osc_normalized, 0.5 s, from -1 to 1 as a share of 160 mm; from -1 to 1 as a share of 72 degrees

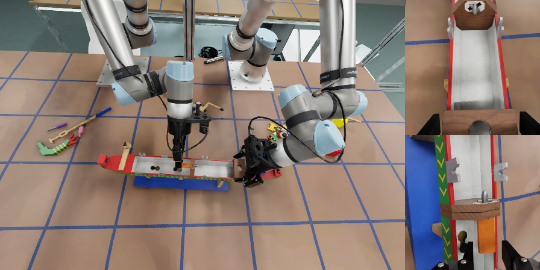R 601 -24 138, 60 -2 -80, 79 -6 60, 34. L 618 181 113, -3 -50 -86, -100 6 0, 85. Camera 816 17 706, -50 7 -86, 2 100 6

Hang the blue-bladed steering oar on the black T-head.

[-0.004, 0.001, 0.004, 0.000, 0.000, 0.000, 0.25, 0.004, 0.003, 0.006, 0.000, 0.000, 0.000, -0.93]
